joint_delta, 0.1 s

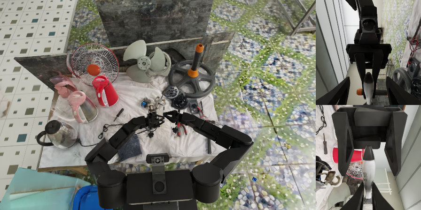R joints -51 47 78 -96 28 -13 -22, 447 -62 286, 31 95 0, 0 0 100, 11. L joints 36 -26 -50 98 -47 -12 36, 410 -45 287, 9 -100 0, 0 0 -100, 53. Camera -92 1 1385, 49 -2 -87, -6 -100 -1

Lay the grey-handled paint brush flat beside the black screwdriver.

R500500500500500500500489 L501501500498500500501501
